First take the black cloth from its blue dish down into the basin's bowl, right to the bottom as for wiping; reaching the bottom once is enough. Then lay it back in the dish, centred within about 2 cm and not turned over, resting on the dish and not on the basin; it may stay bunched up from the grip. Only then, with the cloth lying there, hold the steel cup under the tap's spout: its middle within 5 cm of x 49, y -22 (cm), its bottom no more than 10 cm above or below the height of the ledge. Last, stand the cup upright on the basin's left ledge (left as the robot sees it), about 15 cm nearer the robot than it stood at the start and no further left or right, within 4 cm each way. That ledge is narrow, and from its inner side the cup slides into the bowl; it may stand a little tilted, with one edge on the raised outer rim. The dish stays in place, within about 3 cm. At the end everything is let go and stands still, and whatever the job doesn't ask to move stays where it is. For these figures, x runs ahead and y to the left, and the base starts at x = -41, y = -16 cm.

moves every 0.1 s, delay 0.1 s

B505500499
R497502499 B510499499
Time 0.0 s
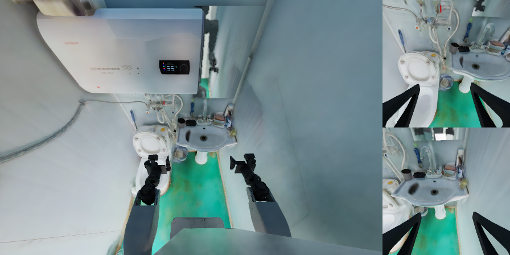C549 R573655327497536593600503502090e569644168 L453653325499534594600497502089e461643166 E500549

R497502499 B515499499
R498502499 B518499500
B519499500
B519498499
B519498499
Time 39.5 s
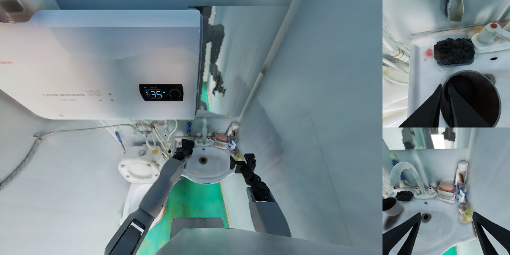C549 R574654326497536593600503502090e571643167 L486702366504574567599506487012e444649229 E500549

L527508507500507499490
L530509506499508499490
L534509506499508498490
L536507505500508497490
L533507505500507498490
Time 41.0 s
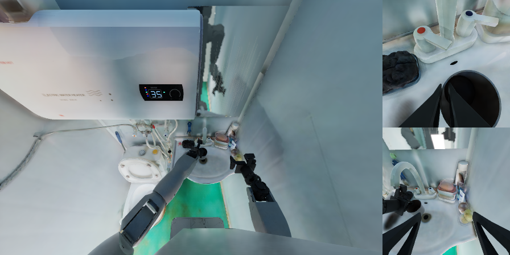C549 R574654326497536593600503502090e571643167 L520711370527573562591501459012e452646245 E500549

L508501500
L505501500
L503500499
hold
hold
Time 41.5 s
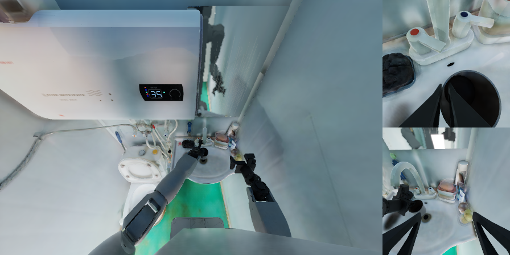C549 R574654326497536593600503502090e571643167 L522712370528573562591500458012e452646245 E500549

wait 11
L486496497500499501490
L472492493500498502490
L476494494
L469496495500496502490
L469491493500495502490
L467486492501495501490
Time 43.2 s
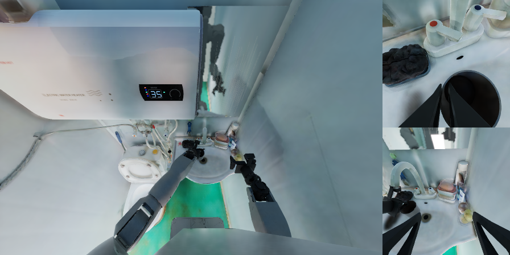C549 R574654326497536593600503502090e571643167 L512709367525574562592503461012e446646241 E500549

L479492493
L475495492500497502490
L469493491500496503490
L465488491501495502490
L476495494500497502490
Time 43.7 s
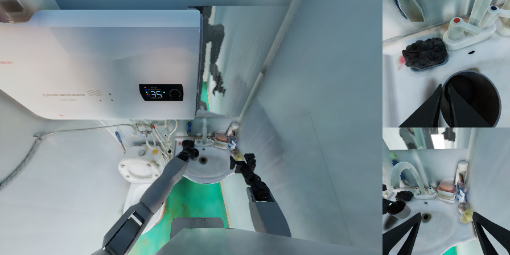C549 R574654326497536593600503502090e571643167 L499704364519574564594505466012e439647234 E500549

L476497491500497502490
L471494489501496503490
L469492487501496503490e477496484
L464497485500495504490e475495484
L460496486500495505490
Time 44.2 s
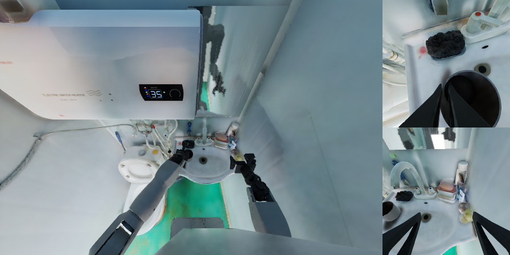C549 R574654326497536593600503502090e571643167 L486702359512575565596509473012e431646227 E500549

L463494488501495505490
L471499487501496504490
L475503488501496503490
L479504490500497502490
L485503493e487495495
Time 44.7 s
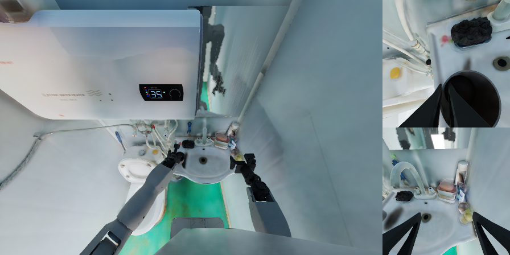C549 R574654326497536593600503502090e571643167 L469702353501575566597516480012e423644220 E500549

L492505498e490496501
L493505503
L496505504
L499505503
L499503502
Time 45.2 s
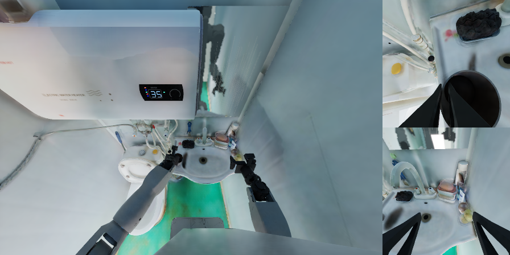C549 R574654326497536593600503502090e571643167 L466704352500575566597516481012e420643219 E500549

L500503502
L500505502
L501506502e497498506
L500505501e496498505
L499504499
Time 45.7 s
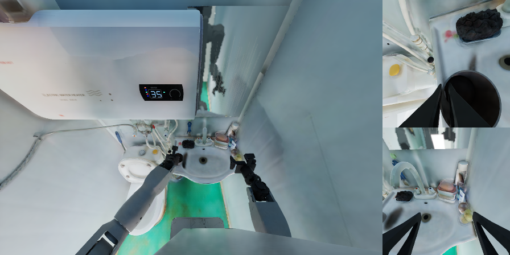C549 R574654326497536593600503502090e571643167 L467706353501574568597516481012e420643220 E500549

L496503498
L496503498
L496503498
L497503498
L497503498
L497502499
L497502499
L498502498
L499502499
L498502499
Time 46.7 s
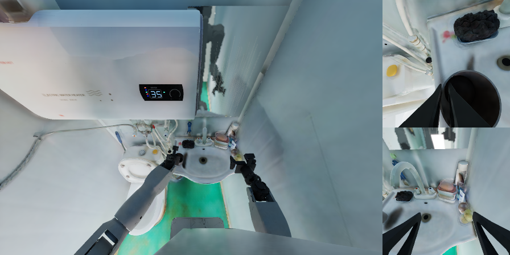C549 R574654326497536593600503502090e571643167 L468706353502574568597515481012e420643221 E500549

L498501499500499501531
L498501499500499501531
L501501499500500500524
L506500500500501499506
L507500500
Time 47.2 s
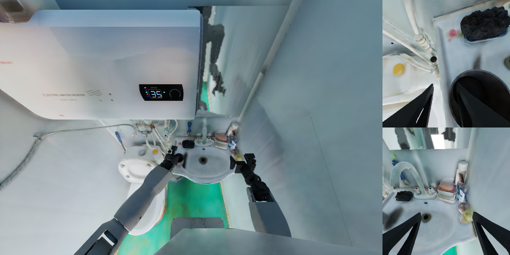C549 R574654326497536593600503502090e571643167 L464706353498573568597518483041e420643220 E500549

L506499500
L503499500
L500497502
L500498501
L501489497
L502480494
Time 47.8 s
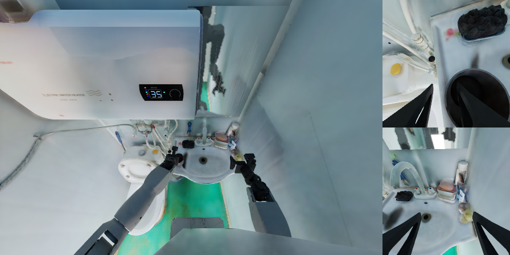C549 R574654326497536593600503502090e571643167 L465707352499574567597518482041e420643220 E500549

L504476487501500498500
L503473484503499496500
L501473475505498492500
L503475467506499489500e481491461
L504481466505499489500e483490463
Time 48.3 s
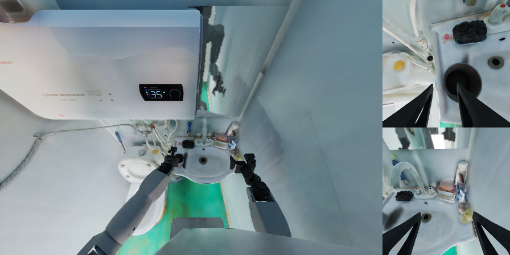C549 R574654326497536593600503502090e571643167 L468695344505571570598509484041e417642211 E500549

L501485471504499492500
L502490485503499496500
L502494497
L500495504
L500495505
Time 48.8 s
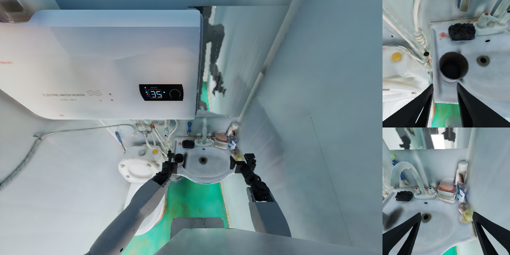C549 R574654326497536593600503502090e571643167 L469692333511568572599501485041e412639199 E500549

L500495505
L499495505
L500496503
L500498501
hold
hold
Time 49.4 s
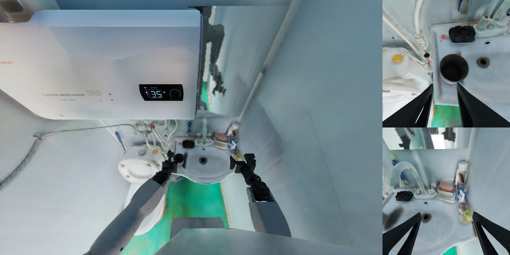C549 R574654326497536593600503502090e571643167 L469691334510567573599500485041e412639201 E500549

L500506510499501501500
L499514519497502503500
L497516527497501504500
L496516528498501504500
L499517525498502504500
L499517521498501504500
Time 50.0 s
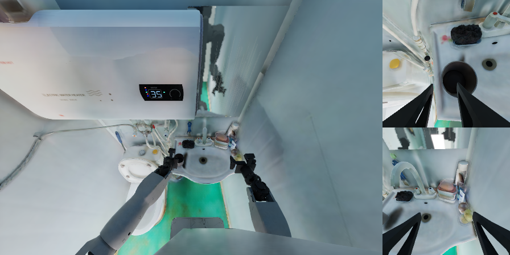C549 R574654326497536593600503502090e571643167 L468696344509570571599504483041e414641210 E500549

L498511516
L499510511499501501500
L499510508
L498511507
L499508505
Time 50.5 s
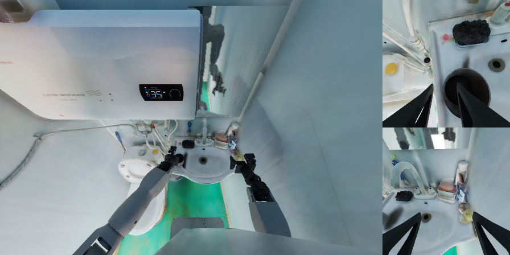C549 R574654326497536593600503502090e571643167 L467702351508572569598507482041e417642217 E500549

L501506505
L501506504
L500507504
L500507505
L500506504
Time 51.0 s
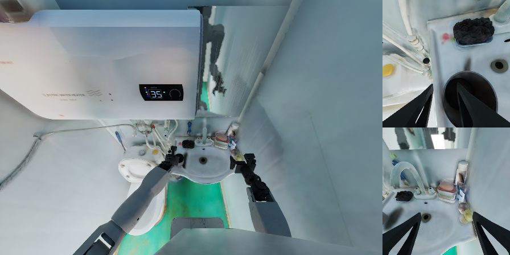C549 R574654326497536593600503502090e571643167 L468705353508572569598507482041e418642219 E500549

L500503502
hold
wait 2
L500502500
hold
hold
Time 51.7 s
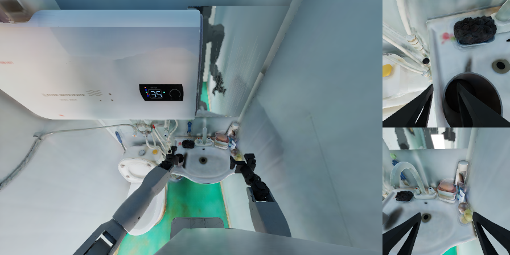C549 R574654326497536593600503502090e571643167 L468707354507572569598507482041e419642220 E500549

hold
hold
L500500500500500500460
L500500500500500500460
L500500500500500500474
L499500500500500501488
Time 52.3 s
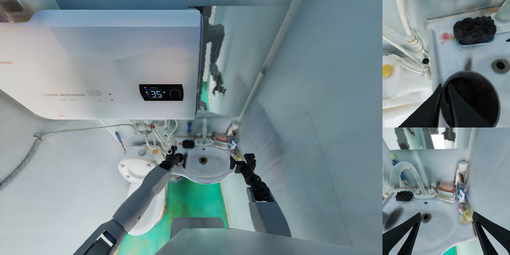C549 R574654326497536593600503502090e571643167 L468707354508572569598507482013e419642220 E500549

L499500500500500501488
L500500500500500500488
hold
L499501499
hold
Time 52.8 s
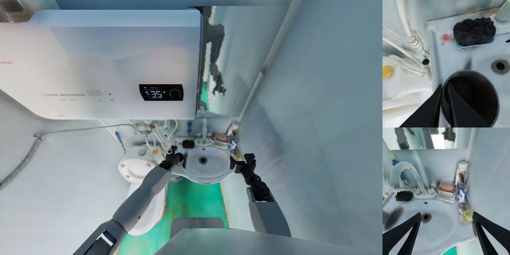C549 R574654326497536593600503502090e571643167 L468706354508572569598507482012e419642220 E500549

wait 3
L499492500
L498484500
L493485498499500505490
L487487500499499510490
L487492502499499510490
L491494504500500508490
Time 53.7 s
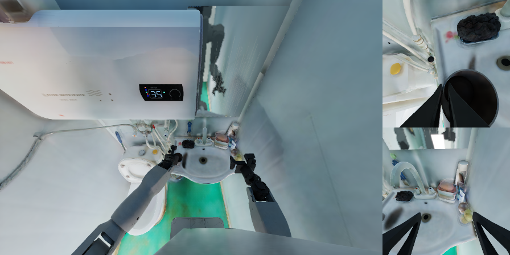C549 R574654326497536593600503502090e571643167 L465703352501575567597515482011e418642220 E500549

L494495504501500507490
L495496503500500505490
L497497502e494496506
L499497503e494496505
L497495504
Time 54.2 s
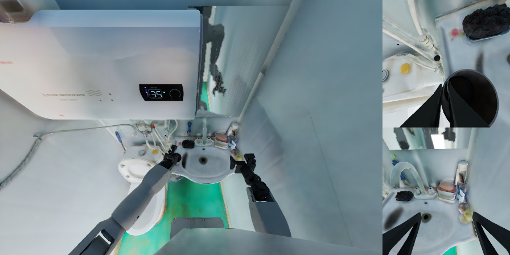C549 R574654326497536593600503502090e571643167 L463703352495575566595523481011e417641222 E500549

L498496503
L499497503
L500497502
L500498501
hold
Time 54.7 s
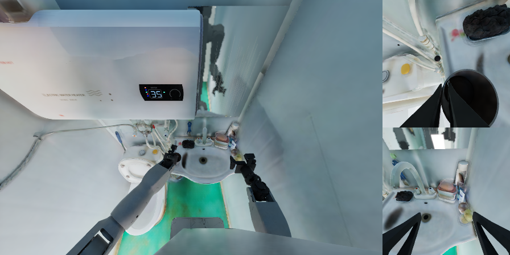C549 R574654326497536593600503502090e571643167 L462703353495575566595523481011e416641222 E500549

hold
L500502501
L499505500
L498507500
L498509499
L499510499
L500507499
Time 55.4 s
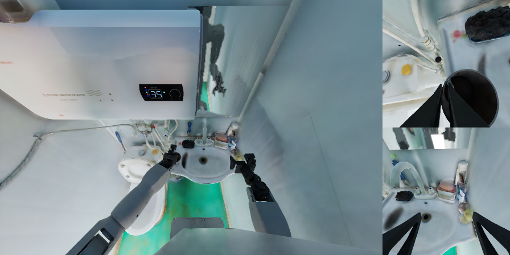C549 R574654326497536593600503502090e571643167 L461703354494574567596523483011e416641223 E500549

L500505499e495497504
L499505498e495497503
L498504498
L497504498
L497504497
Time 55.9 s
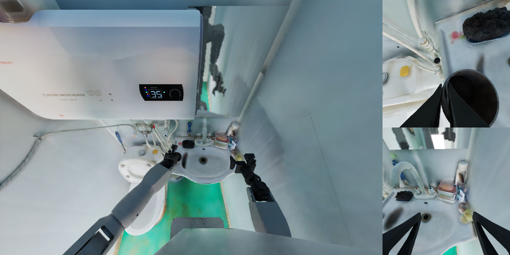C549 R574654326497536593600503502090e571643167 L463704355495573568596523482011e415640224 E500549

L498504497
L499504497
L499503497
L498503498
L499503498
L499502498
L499502498500500500532
L499502498500500500532
L499502499500500501525
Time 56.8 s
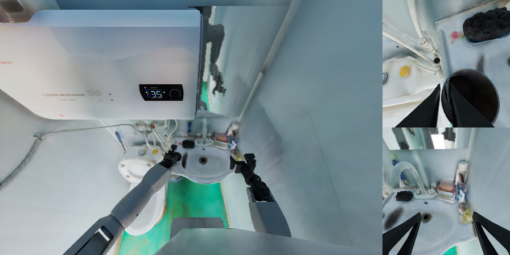C549 R574654326497536593600503502090e571643167 L462704355495573568596523482026e415640224 E500549

L502500500500500500507
L503500499
L503500500
L503501500
L502501499
hold
L502491496
L504482491
L505474484501500496500
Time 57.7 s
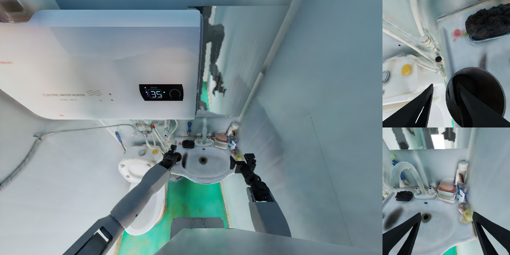C549 R574654326497536593600503502090e571643167 L461704353494574567595524482042e414640222 E500549

L506468483504500493500
L501469477506499488500
L501472471507498485500
L502479470506499486500
L504483474504500488500e484489471
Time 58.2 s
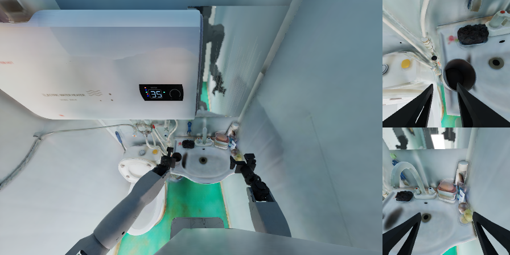C549 R574654326497536593600503502090e571643167 L463691341505570571599508485042e408637210 E500549

L503489487503500493500
L501490499502500498500
L499489508
L499490508503499499500
L499491507503499499500
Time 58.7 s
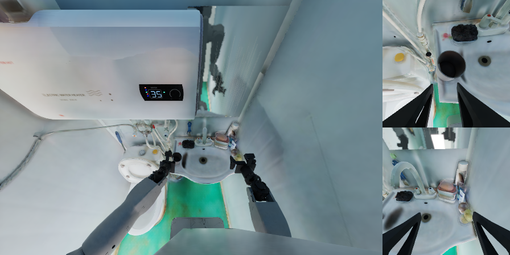C549 R574654326497536593600503502090e571643167 L465690334511569572599500484042e405635203 E500549

L499492506
L500494504
L500496503
L500497502
L499498502
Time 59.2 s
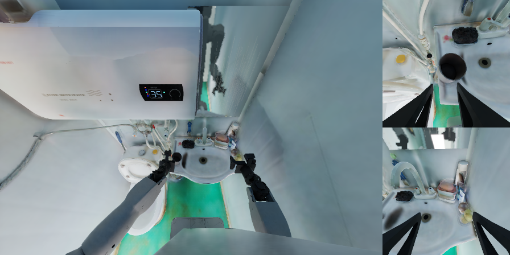C549 R574654326497536593600503502090e571643167 L464689336511568573599500485042e404635203 E500549

hold
hold
hold
hold
hold
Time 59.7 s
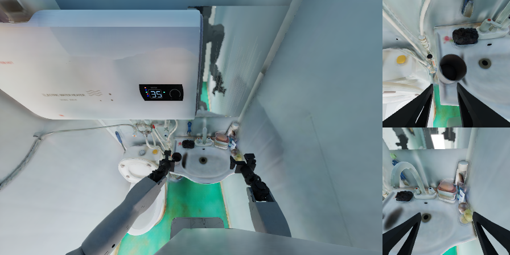C549 R574654326497536593600503502090e571643167 L464688336511568573599500485042e404635203 E500549

hold
hold
hold
hold
hold
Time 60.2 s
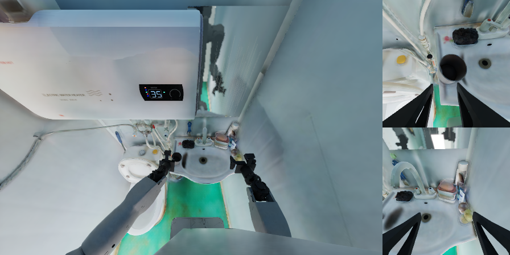C549 R574654326497536593600503502090e571643167 L464688336511568573599500485042e404635203 E500549

hold
hold
hold
hold
hold
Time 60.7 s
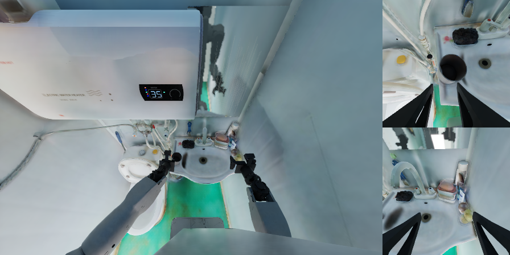C549 R574654326497536593600503502090e571643167 L464688336511568573599500485042e404635203 E500549

done
